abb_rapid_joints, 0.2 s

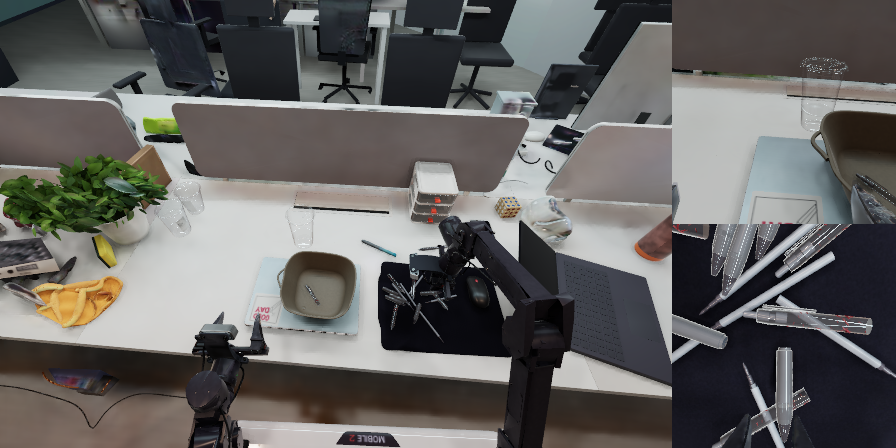R joints 9 122 107 -71 -10 -74, 416 -199 73, 0 19 -98, 100 -9 -2, 20. L joints 6 2 1 2 7 -5, 251 309 165, 100 0 -4, 0 -100 7, 86. Camera -43 72 859, 66 2 -75, 4 -100 1
T_ROB_R: MoveAbsJ [9.0,122.3,107.5,-71.5,-10.2,-74.5], vmax, fine, tool0;
T_ROB_R: g_MoveTo 20.4;
T_ROB_L: MoveAbsJ [6.3,2.1,0.6,1.6,6.7,-5.2], vmax, fine, tool0;
T_ROB_L: g_MoveTo 86.4;

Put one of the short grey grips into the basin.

T_ROB_R: MoveAbsJ [8.5,123.9,107.2,-69.0,-10.6,-74.0], vmax, fine, tool0;
T_ROB_R: g_MoveTo 20.9;
